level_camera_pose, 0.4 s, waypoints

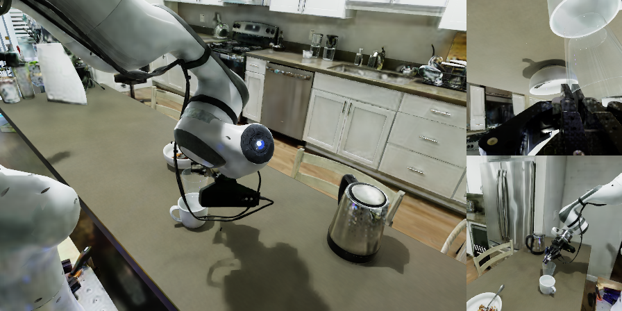R -50 446 697, -30 64 71, -95 -16 -26, 6. Camera 623, 2 49 87, 100 -5 0
R488611424470564571405484474006

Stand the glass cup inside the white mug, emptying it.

R486620425470564570405484475000
